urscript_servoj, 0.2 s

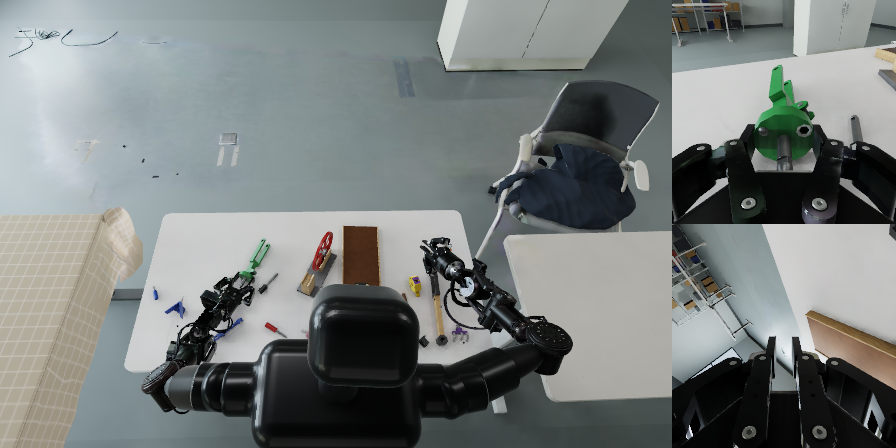R joints 42 -56 22 85 22 -4 -2, 496 -297 170, 80 33 -51, -60 30 -75, 17. L joints -8 29 -49 -54 127 28 -18, 431 319 29, 89 -34 -30, -36 -93 0, 55. Camera -134 13 1267, 54 -1 -84, 1 -100 2
servoj([0.7322, -0.9688, 0.3820, 1.4764, 0.3756, -0.0632, -0.0378]) # right
rq_move(205) # right
servoj([-0.1311, 0.5071, -0.8608, -0.9457, 2.2231, 0.4912, -0.3192]) # left
rq_move(97) # left

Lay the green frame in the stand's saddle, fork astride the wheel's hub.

rq_move(207) # right
servoj([-0.1325, 0.5077, -0.8622, -0.9372, 2.2189, 0.4942, -0.3279]) # left
rq_move(214) # left
